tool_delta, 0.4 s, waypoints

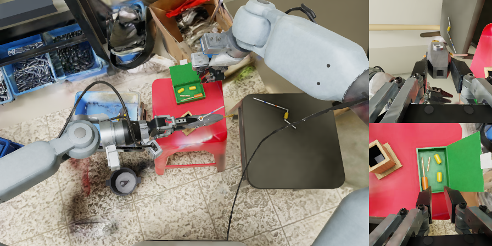R 43 767 393, -34 94 5, -18 -12 98, 19. L 11 718 236, 95 21 22, -21 98 -5, 29. Camera 1285, -1 95 31, 100 1 0

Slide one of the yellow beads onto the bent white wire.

R490508581498492502501 L500500500500500500471
